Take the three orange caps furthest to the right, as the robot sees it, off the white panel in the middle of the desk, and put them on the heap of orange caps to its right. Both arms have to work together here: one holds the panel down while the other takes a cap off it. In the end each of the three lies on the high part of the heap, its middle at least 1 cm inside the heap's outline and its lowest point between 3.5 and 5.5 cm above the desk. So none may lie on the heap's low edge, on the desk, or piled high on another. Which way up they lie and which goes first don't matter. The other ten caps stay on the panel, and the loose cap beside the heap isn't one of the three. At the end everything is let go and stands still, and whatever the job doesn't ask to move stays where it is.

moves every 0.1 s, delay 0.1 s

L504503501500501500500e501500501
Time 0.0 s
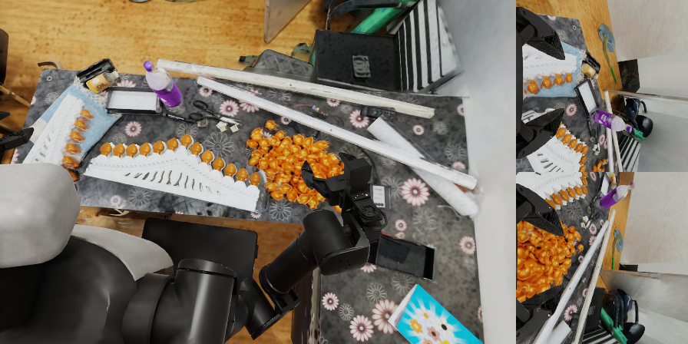C576 R543690316479557580597501524092e494683221 L327693346542558569586498449093e337680233

L516511503498504500500e503502502
L533523505496507500500e507503505
L552531507495511501500e512505507
L568538506494515501500e515506508
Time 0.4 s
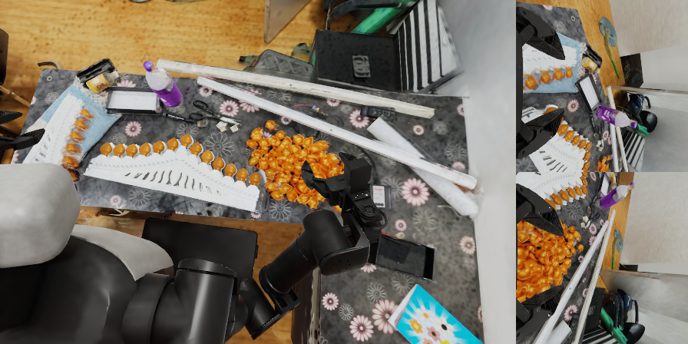C576 R543690316479557580597501524092e494683221 L335699348546561564583498444093e339681234

L583541502494519501500e517507509
L593542496494522502500e520507509
L602540489495524503500e522506509
L605537482496525504500e522506509
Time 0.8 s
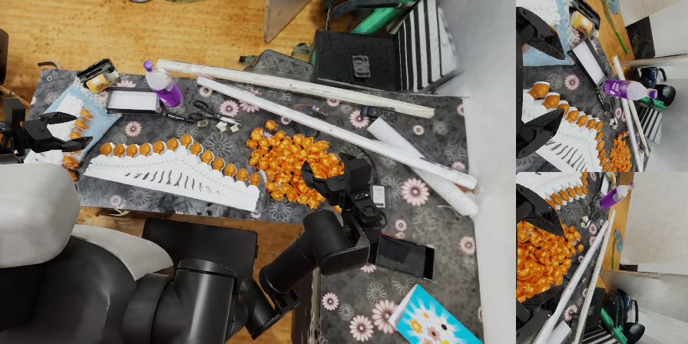C576 R543690316479557580597501524092e494683221 L367715348557568546565496424093e346684238

L605533474497526504500e522505508
L599527468498526504500e521504507
L591521464500525505500e519503506
L579515464501523504500e517502505
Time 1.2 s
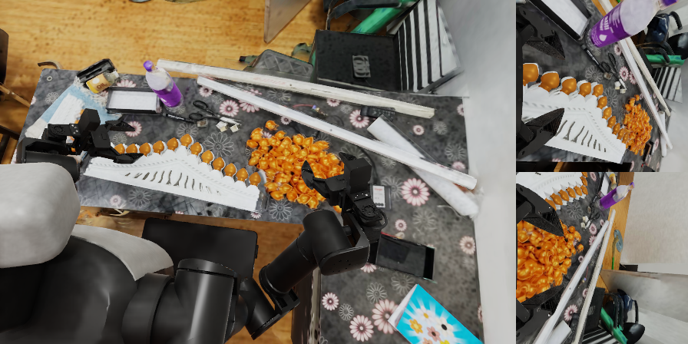C576 R543690316479557580597501524092e494683221 L406728338564574522536497407093e354685240

L565511467501519503500e515502504
L546508474501514503500e511501503
L528504483501509501500e506501502
L512501493501504500500e503500501
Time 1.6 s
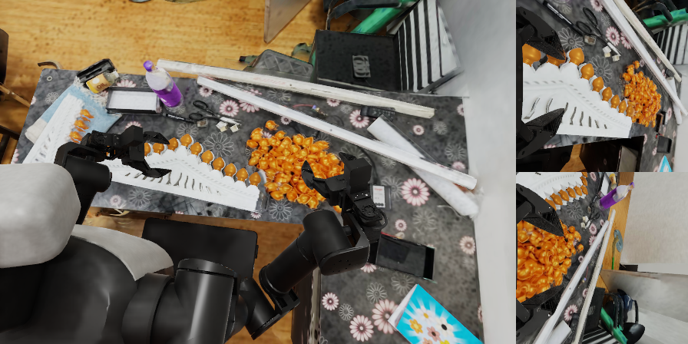C576 R543690316479557580597501524092e494683221 L428732327564577508513499401093e359686242

L503500499
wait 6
R499499502500499499500e501500500
R497497508500496496500e504499502
R494495516500492490500e509498504
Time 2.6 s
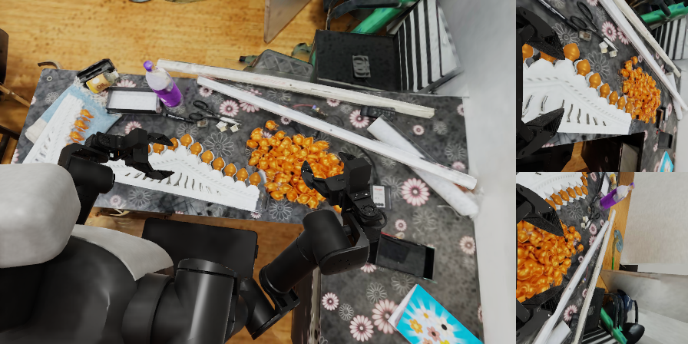C576 R543690317479557579597500526092e494683222 L430732326564577507511500401093e359686242

R491493524500488486500e513497506
R485491530500484482500e517496508
R480490534500481479500e520495509
R474490537500478476500e523493510
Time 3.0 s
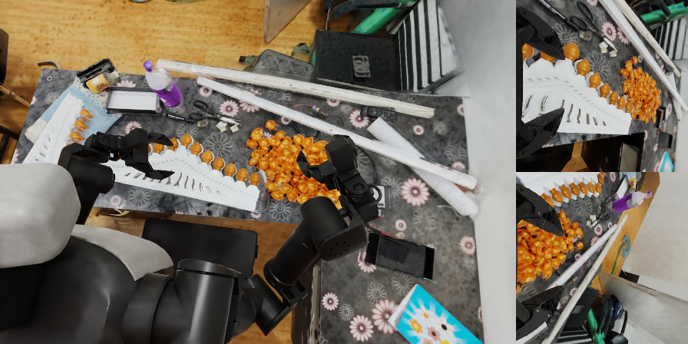C576 R539686327478562575588479543092e500682224 L430732326564577507511500401093e359686242

R468492538500475473500e525491511
R461496536500472471500e526490512
R455501532500469470500e526488512
R451508527500467469500e527486511
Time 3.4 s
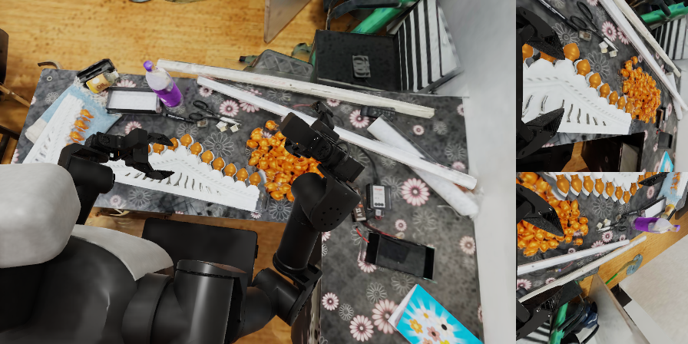C576 R525683341478570567551449570092e510678228 L430732326564577507511500401093e359686242

R450516519499466469500e527485510
R450525509498465470500e527483509
R452533499497464470500e526482508
R458541488495465472500e525481507
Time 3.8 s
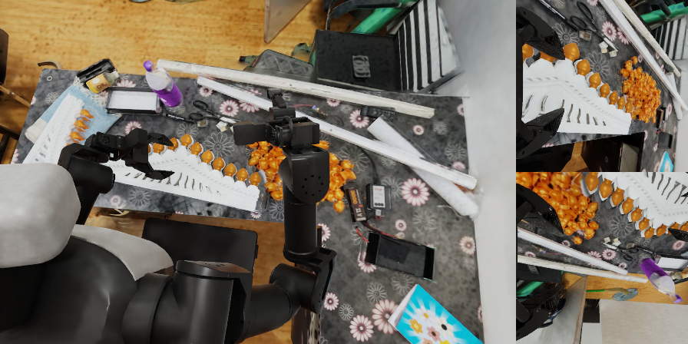C576 R505690348481580557486441579092e520672232 L430732326564577507511500401093e359686242

R466547478493465474500e523481506
R475551468492466475500e522480505
R485552461491468478500e521480503
R494550456490470480500e518481502
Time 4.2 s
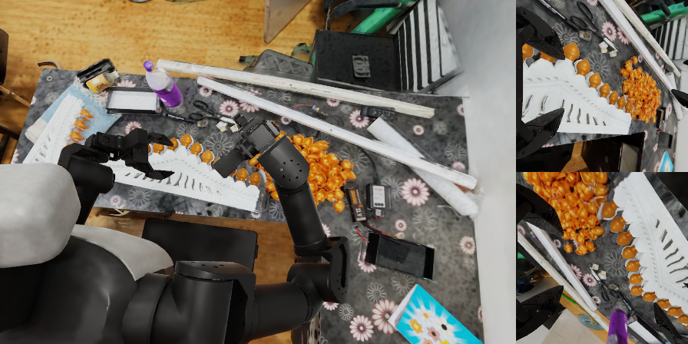C576 R492709338488590541430463562092e530664235 L430732326564577507511500401093e359686242

R504546454489473482500e516482502
R509540455489477485500e514484501
R513534459490481488500e512486500
R513527464491484491500e509488500
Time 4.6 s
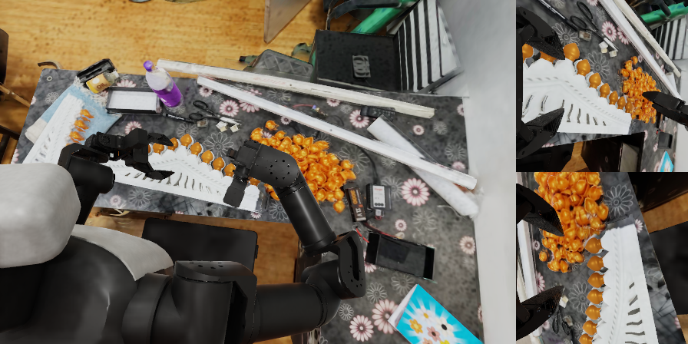C576 R493727320499597525406490534092e536658235 L430732326564577507511500401093e359686242

R512519473493489493500e507491500
R508510484496494496500e504495500
R503504494499498498500e502498499
R502501499
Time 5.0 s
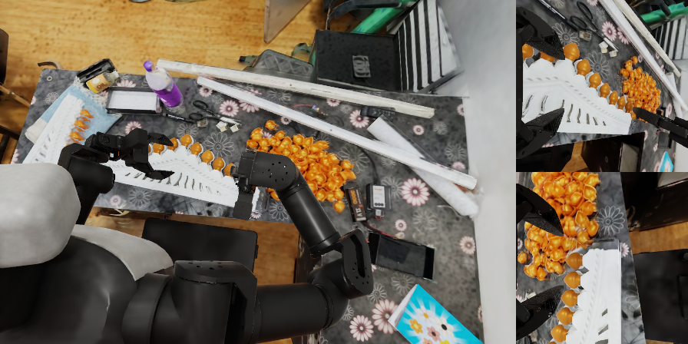C576 R496733310504598517402500521092e538655235 L430732326564577507511500401093e359686242

hold
hold
hold
hold
R499503500500499500460 L501503500500500500460
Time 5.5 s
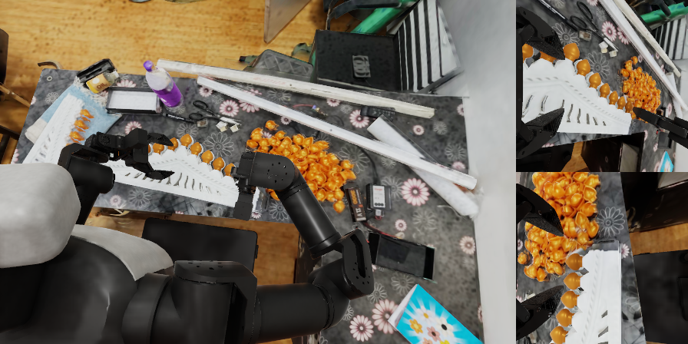C576 R496733310504598517402501521092e538654235 L430732326564577507511500401093e359686242

R499506501500499500460 L501506500500500500460
R499507502500500500460 L501508498499500500460e486499507
R499506502500500501467 L500508498499500500460e481498509
R499505502500500501483 L497507500500501502460
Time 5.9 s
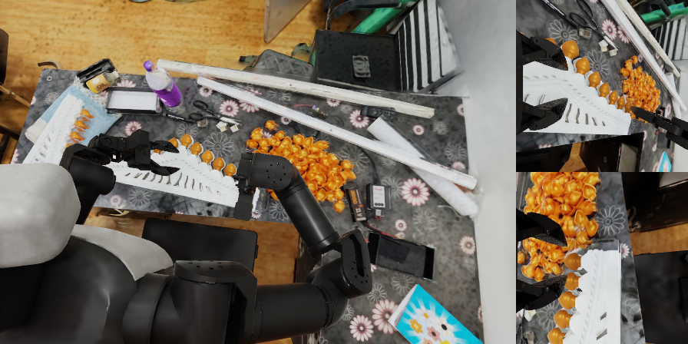C576 R496735310504598517402500520053e538655235 L431734325564576507511499401051e357686242

R500504502500500500491 L499505500500500501460
R498504501 L499504501500500500468e487498508
R499504501 L499505501500500500482e483497509
R499504501 L496505502
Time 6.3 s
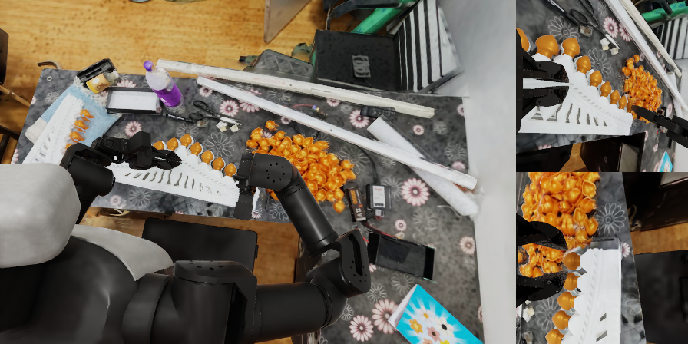C576 R496737311504598517402500520040e537656235 L431736325564576507511499401002e353685244

R500504500 L498504501
R499504500 L498505501
R500505500 L498505501e489498507
R499505500 L498505501e487497508
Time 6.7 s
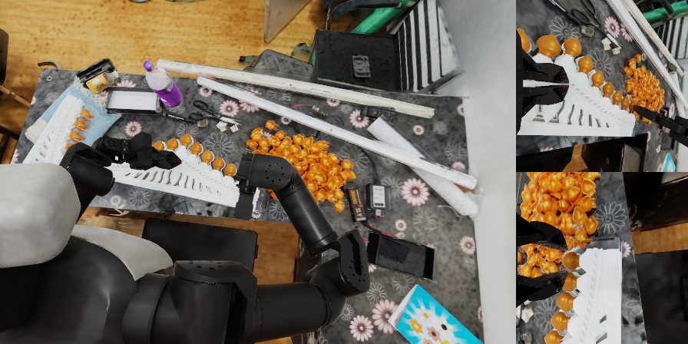C576 R496738311504598518402500520040e537656236 L431738325564576507511499401000e351685246

R499505500 L497505502
R499504500 L498504501
R500504500 L498504501
R500504500 L498504501
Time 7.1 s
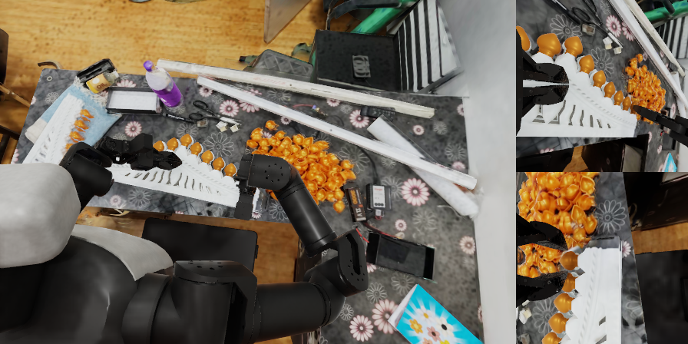C576 R496740311504598517402500520040e537657236 L431740325564577507511500401000e348684247

R499503499499500500477 L498504501e493498506
R499502499499500500477 L497504501e493498506
R499501500500500500482 L495504500
R500500501500500500489 L495504500
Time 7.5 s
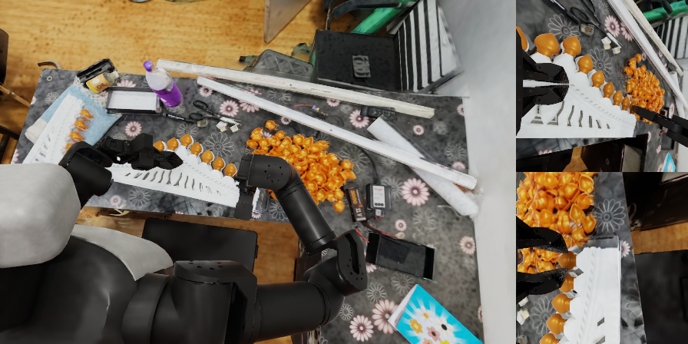C576 R496741311504599517402500520029e536657236 L432740325565576507510500401000e347684248

R500500501500500500489 L495504500
R500500501500500500489 L495504500
L496503500
L496503500
L496503500
L496503500
L496503500
L496503500
L496503500
L496503500
L496503500
L496503500
L496503500
L496503500
L496503500
R500499500 L496503500
R500498501 L496503500
R500497501 L496503500
R501496502 L496503500
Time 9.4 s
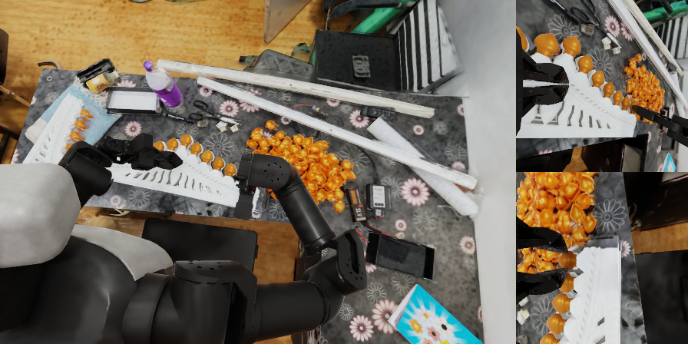C576 R496740311504599517402500520029e536657236 L432740325564576507510500401000e347684248

R501493503 L496503500
R501491503 L496504500
R501487504 L496504500
R501485502 L496503500
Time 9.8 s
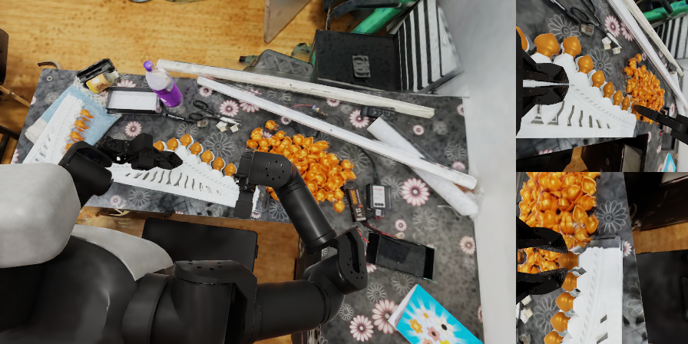C576 R496738312504599516402500520029e537657237 L432740325564576507510500401000e347684248

R501489502 L496503500
R501490501 L496503500
R501487499 L496503500
R501488501 L496503500
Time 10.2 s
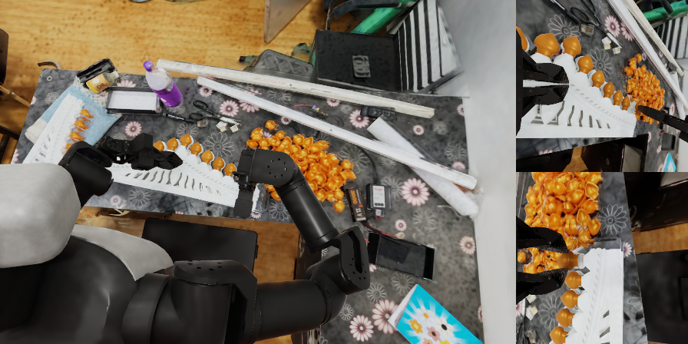C576 R496734312504599516402500520029e537656237 L432740325564576507510500401000e347684248

R501494501 L496503500
L496503500
L496503500
L496503500
L496503500
L496503500
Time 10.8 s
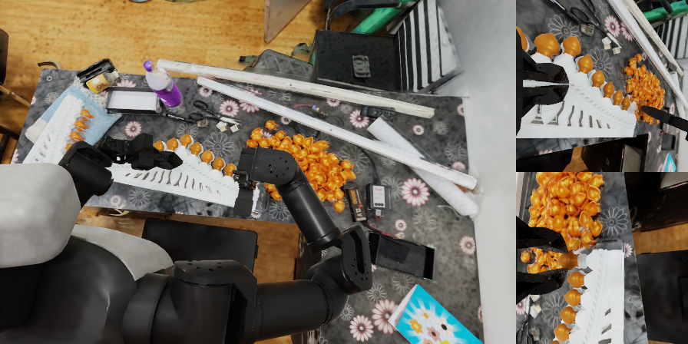C576 R496732313504598517402500520029e538655237 L432740325564576507510500401000e347684248

L496503500
L496503500
L496503500
L496503500
L496503500
L496503500
L496503500
R504501503e501499500 L496503500
R515504510501500499490e502496503 L496503500
R531507520503501499490e505492506 L496503500
R547509525503501498490e507488508 L496503500
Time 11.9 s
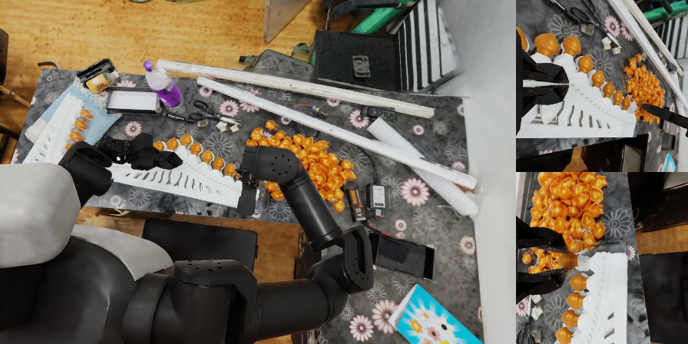C576 R500733315504598518402500520029e539653238 L432740325564576507510500401000e347684248

R560507526502502498490e508485511 L496503500
R569505523501503498490e509483511 L496503500
R574502517500504498490e509482511 L496503500
R573498509499505499490e508482510 L496503500
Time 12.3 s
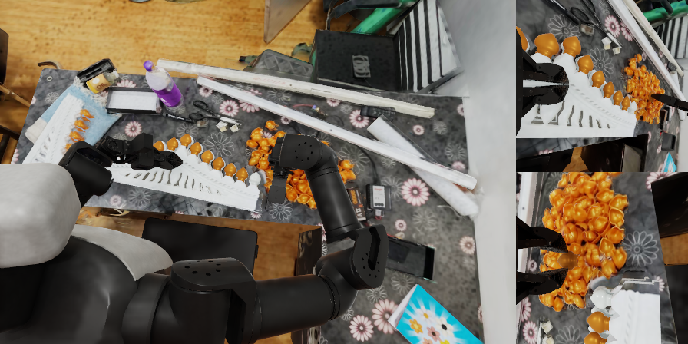C576 R523736324506598520402501521029e542647242 L432740325564576507510500401000e347684248

R567495502498505501490e507482508 L496503500
R557493497498505501490e506484507 L496503500
R543493495498505501490e505488504 L496503500
R526495496499504501490e503493503 L496503500
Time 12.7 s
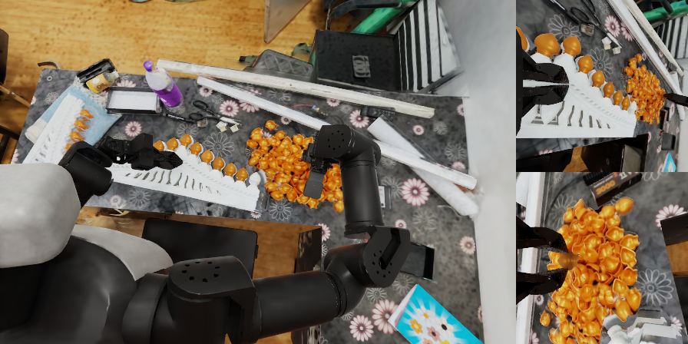C576 R548734324505598517404501527029e545641245 L432740325564576507510500401000e347684248

R511498499e501497501 L496503500
R502500500 L496503500
L496503500
L496503500
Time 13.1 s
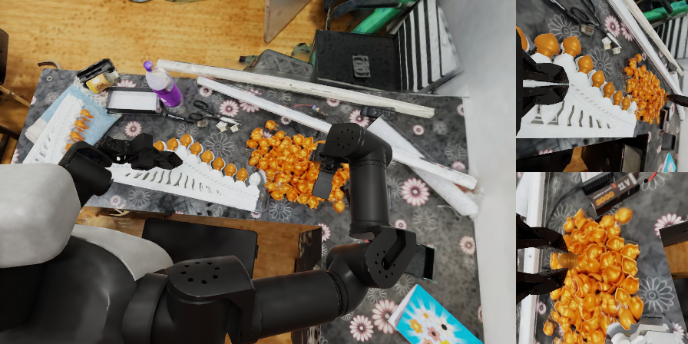C576 R552733324505598517404500529029e545640245 L432740325564576507510500401000e347684248

L496503500
L496503500
L496503500
L496503500
L496503500
L496503500
L496503500
L496503500
L496503500
L496503500
R500505500 L496503500
R500509500 L496503500
R499509499 L496503500
R498509499 L496503500
R498510499 L496503500
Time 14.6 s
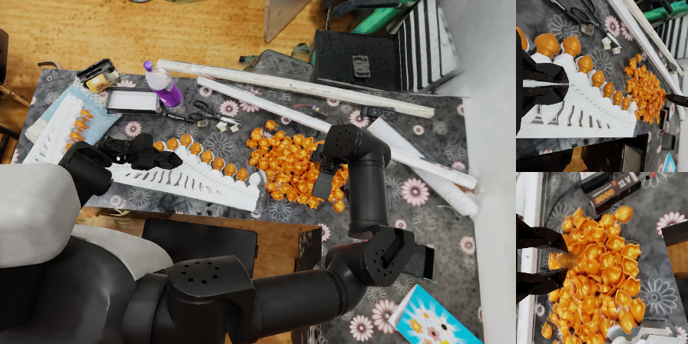C576 R553736324506598517405500530029e545640245 L432740325564576507510500401000e347684248

R497510499 L496503500
R498508499 L496503500
R498507499 L496503500
R498504500500500500514 L496503500
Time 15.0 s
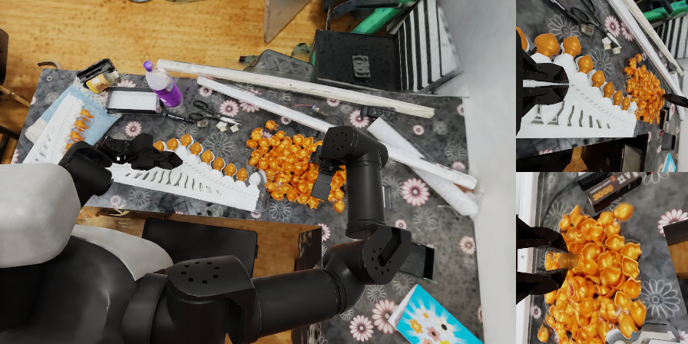C576 R553739324506598517405500530029e544641246 L432740325564576507510500401000e347684248

R498501499499500500512 L496503500
R498495499499499500509 L496503500
R498489501 L496503500
R500485501 L496503500
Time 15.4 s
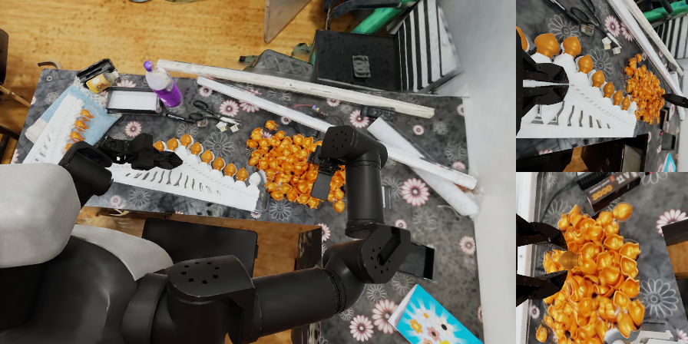C576 R552738323505599516404501529038e544641246 L432740325564576507510500401000e347684248

R501484502 L496503500
R500490501 L496503500
R500496501e503494499 L496503500
L496503500
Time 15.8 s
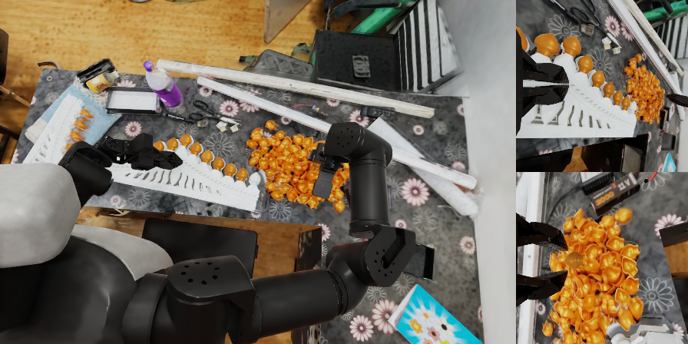C576 R552734324505599516404500529039e545640246 L432740325564576507510500401000e347684248

L496503500
R498500501 L496503500
R498499501 L496503500
L496503500
L496503500
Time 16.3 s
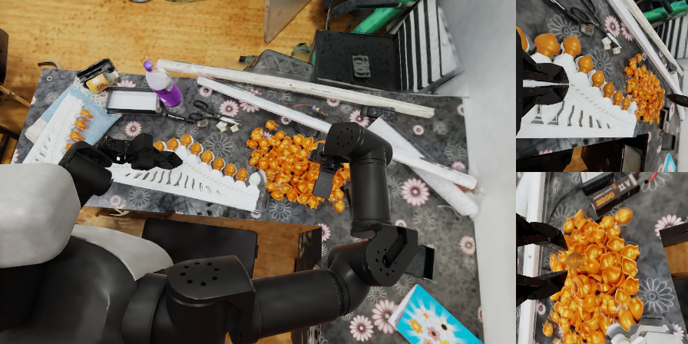C576 R553733324506599516404501529039e546639246 L432740325564576507510500401000e347684248

L496503500
L496503500
L496503500
L496503500
L496503500
R495502502e500501499 L496503500
R482504507502498499500e498505499 L496503500
R462507513503496498500e496510499 L496503500
R441510513503495498500e493515500 L496503500
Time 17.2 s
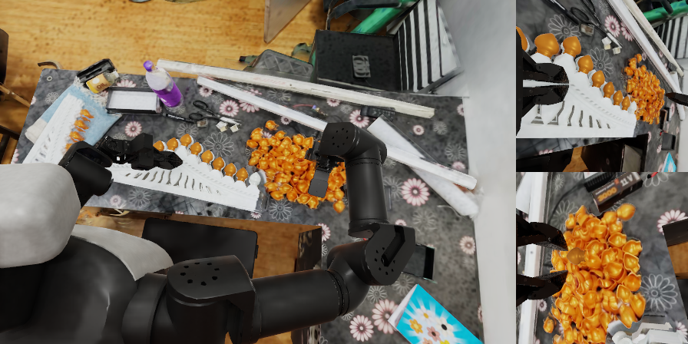C576 R548734326507598518404502528039e545640246 L432740325564576507510500401000e347684248

R426510509503494499500e491518501 L496503500
R416507499502495500500e490520499 L496503500
R412503489500496501500e489521499 L496503500
R412500479498497503500e488520499 L496503500
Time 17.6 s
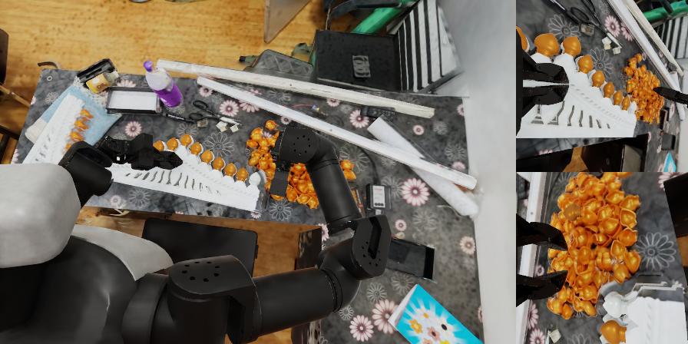C576 R519736329509597523403503523039e542647246 L432740325564576507510500401000e347684248

R420496472497498503500e489518498 L496503500
R433494469496498503500e490516497 L496503500
R450494472496498503500e492512497 L496503500
R471496481498499502500e496507497 L496503500
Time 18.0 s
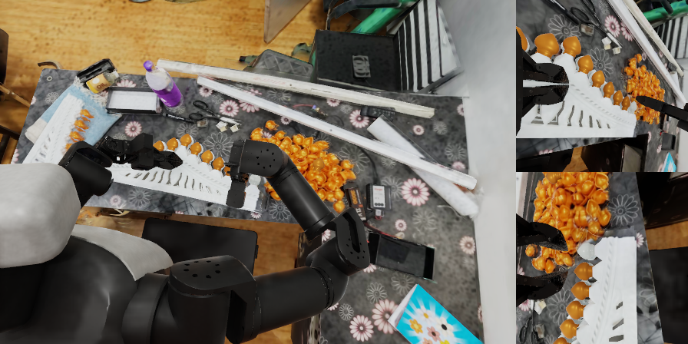C576 R490734318505598518402501521039e537653245 L432740325564576507510500401000e347684248

R488499491e498503498 L496503500
R497501497 L496503500
L496503500
L496503500
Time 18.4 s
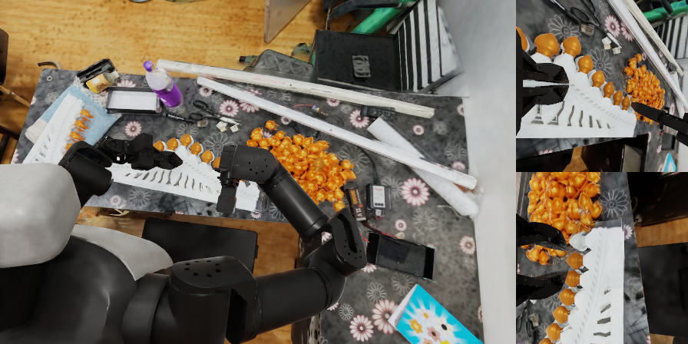C576 R484733315504598517402500520039e536655244 L432740325564576507510500401000e347684248

L496503500
L496503500
L496503500
L496503500
L496503500
L496503500
L496503500
L496503500
L496503500
L496503500
R500506501 L496503500
R500512501 L496503500
R499511499 L496503500
R499510498 L496503500
R499511499 L496503500
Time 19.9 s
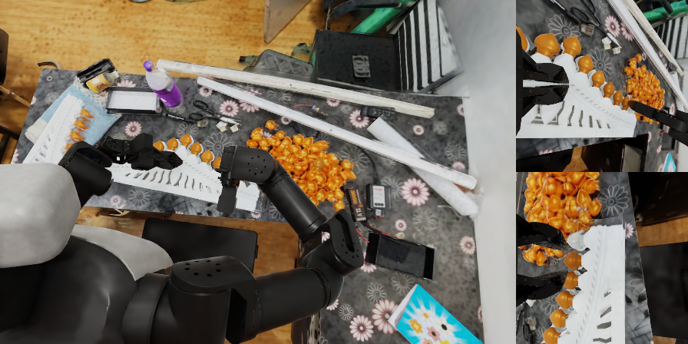C576 R485737316504598518402500520039e535656244 L432740325564576507510500401000e347684248

R499512498 L496503500
R498508498 L496503500
R498505498 L496503500
R499503499499499500478 L496503500
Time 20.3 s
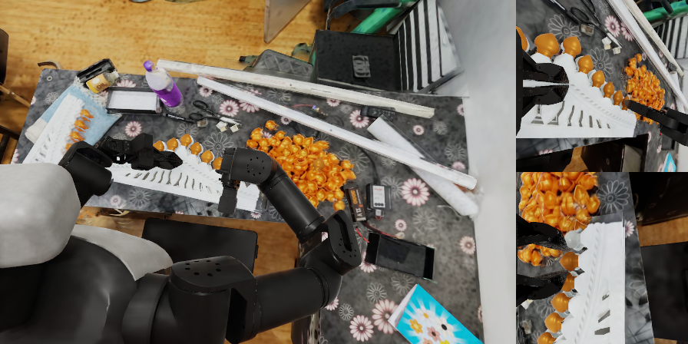C576 R485740316504598518402500520039e535657244 L432740325564576507510500401000e347684248

R499502499499499500478 L496503500
R499500500500500500483 L496503500
R500500500500500500489 L496503500
R500500500500500500489 L496503500
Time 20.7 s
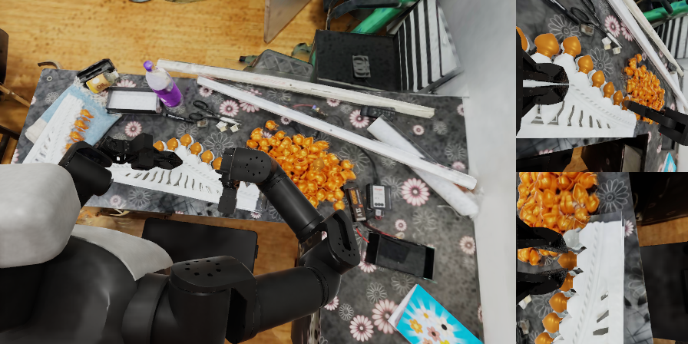C576 R485741315504598517402500520029e534657245 L432740325564576507510500401000e347684248

R500500500500500500489 L496503500
R500499500 L496503500
R500498501 L496503500
R500497502 L496503500
R500496502 L496503500
R501493503 L496503500
R501491503 L496503500
R501487504 L496503500
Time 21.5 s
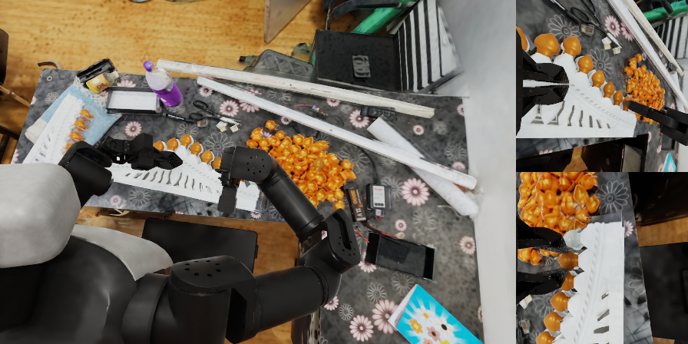C576 R485739316504599516402500520029e534657245 L432740325564576507510500401000e347684248

R501485503 L497503500
R501489503 L497503500
R501490502 L496503500
R500487500 L496503500
